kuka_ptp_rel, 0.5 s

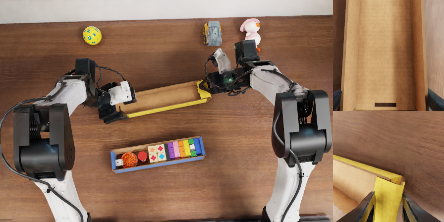R joints 4 126 84 -28 -37 -6, 459 -116 34, 23 62 -75, 35 -77 -53, 31. L joints -1 122 76 -37 32 78, 398 159 14, 10 -54 -84, -98 -18 -1, 73. Camera 33 30 896, 37 -1 -93, -3 -100 0

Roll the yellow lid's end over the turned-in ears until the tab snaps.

R: PTP_REL {A1 6.34, A2 -6.48, A3 -11.94, A4 16.02, A5 17.77, A6 6.16}
R: GRIP(30.9)
L: PTP_REL {A1 -0.08, A2 -0.04, A3 -0.07, A4 0.08, A5 -0.01, A6 -0.08}
L: GRIP(69.2)
